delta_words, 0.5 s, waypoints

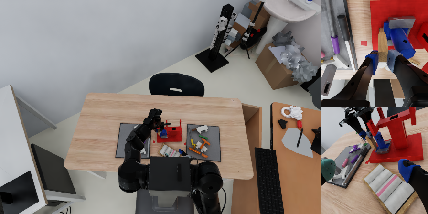R 61 1134 294, -44 11 89, 83 44 35, 94. L -32 1162 445, 8 98 -18, 100 -7 6, 13. Camera 1246, -2 88 47, 100 2 0

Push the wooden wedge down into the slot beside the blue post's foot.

R right 0 tipaway 0 open 1 L down 2 tipaway 0 close 13
